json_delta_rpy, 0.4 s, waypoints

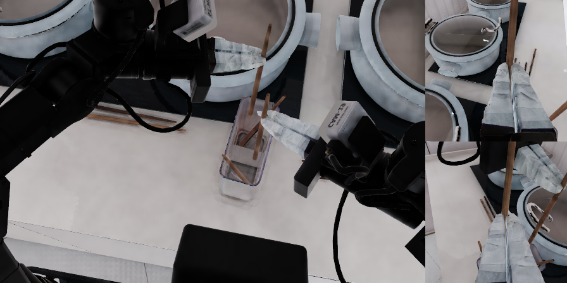R 267 -14 369, 40 90 -17, 91 -41 2, 5. L 349 18 369, 27 -94 -19, -96 -28 2, 5. Camera 58 16 884, 31 6 -95, 19 -98 0

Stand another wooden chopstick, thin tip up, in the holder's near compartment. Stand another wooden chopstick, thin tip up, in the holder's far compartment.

{"right": {"position": {"x": -6.3, "y": 14.0, "z": -106.4}, "rotation": {"roll": -3.7, "pitch": -2.9, "yaw": 0.2}, "grip": 0.00}, "left": {"position": {"x": 4.4, "y": -14.5, "z": -107.8}, "rotation": {"roll": 6.1, "pitch": 2.1, "yaw": 0.1}, "grip": 0.00}}
